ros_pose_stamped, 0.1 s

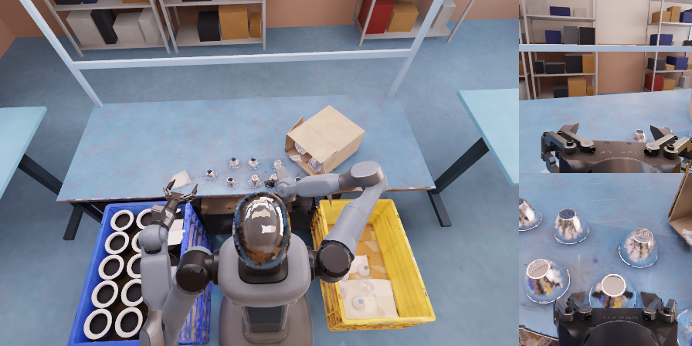R 551 -76 11, 60 14 -78, 23 -97 0, 83. L 421 330 250, 94 -26 -23, -27 -96 -1, 103. Camera -197 -2 1298, 53 0 -85, -3 -100 -2
right_pose: {position: {x: 0.5507, y: -0.0760, z: 0.0109}, orientation: {x: -0.938, y: -0.110, z: -0.327, w: 0.038}}
right_gripper: {position: 0.0826}
left_pose: {position: {x: 0.4207, y: 0.3299, z: 0.2496}, orientation: {x: 0.776, y: -0.108, z: 0.616, w: 0.081}}
left_gripper: {position: 0.1032}

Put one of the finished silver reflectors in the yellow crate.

right_pose: {position: {x: 0.5510, y: -0.0757, z: 0.0109}, orientation: {x: -0.938, y: -0.110, z: -0.327, w: 0.039}}
right_gripper: {position: 0.0688}
